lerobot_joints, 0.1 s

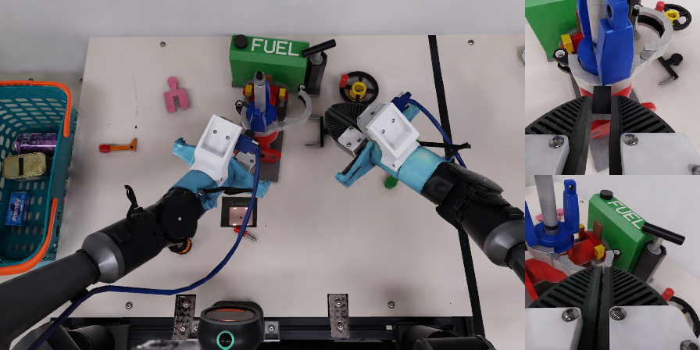R joints 1 86 -35 -67 -39 33, 375 -132 151, 69 61 -39, 71 -69 18, 0. L joints -45 93 -44 -63 -14 52, 346 21 102, 70 -38 -60, -47 -88 1, 16. Camera 106 -15 709, 28 1 -96, 0 -100 -1
{"right_j1.pos": 1.0, "right_j2.pos": 85.6, "right_j3.pos": -34.7, "right_j4.pos": -67.0, "right_j5.pos": -39.3, "right_j6.pos": 32.9, "right_grip.pos": 0, "left_j1.pos": -45.2, "left_j2.pos": 93.1, "left_j3.pos": -44.0, "left_j4.pos": -62.8, "left_j5.pos": -14.2, "left_j6.pos": 52.4, "left_grip.pos": 17}

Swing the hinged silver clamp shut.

{"right_j1.pos": 0.2, "right_j2.pos": 89.8, "right_j3.pos": -36.2, "right_j4.pos": -74.7, "right_j5.pos": -44.6, "right_j6.pos": 37.0, "right_grip.pos": 0, "left_j1.pos": -45.2, "left_j2.pos": 93.1, "left_j3.pos": -44.0, "left_j4.pos": -62.8, "left_j5.pos": -14.2, "left_j6.pos": 52.4, "left_grip.pos": 0}
